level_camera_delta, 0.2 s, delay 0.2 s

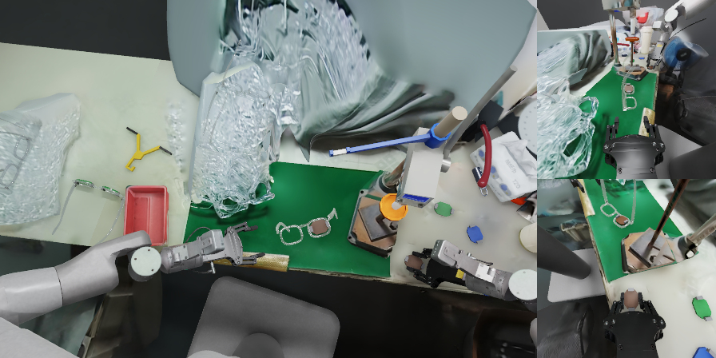R 359 985 82, -57 77 28, 44 0 90, 32. L -33 953 127, 89 38 24, 26 0 -97, 58. Camera 1003, 0 96 29, 100 0 0

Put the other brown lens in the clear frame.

R486466483500495500489 L500500500500500500502
